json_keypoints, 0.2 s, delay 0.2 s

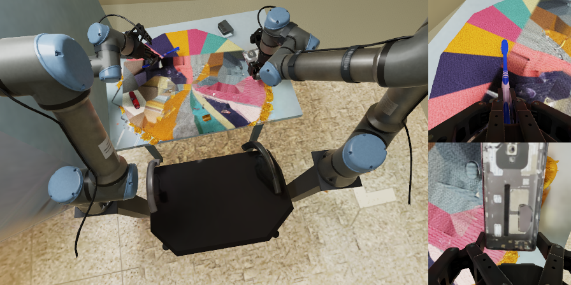R 435 -245 51, 0 0 -100, 25 -97 0, 79. L 576 208 54, 27 -50 -82, -88 -48 0, 12. Camera -194 22 990, 34 -2 -94, -11 -99 -1
{"right": {"points": [435.3, -244.2, 171.3, 422.6, -196.8, 51.2, 447.2, -292.6, 51.5]}, "left": {"points": [543.3, 268.8, 151.9, 562.2, 200.9, 53.6, 589.9, 215.9, 53.5]}}

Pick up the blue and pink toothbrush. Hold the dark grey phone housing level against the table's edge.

{"right": {"points": [324.4, -173.4, 166.8, 315.0, -132.2, 46.6, 332.5, -216.1, 47.1]}, "left": {"points": [485.0, 248.0, 164.4, 500.7, 181.8, 65.0, 519.6, 189.6, 64.9]}}
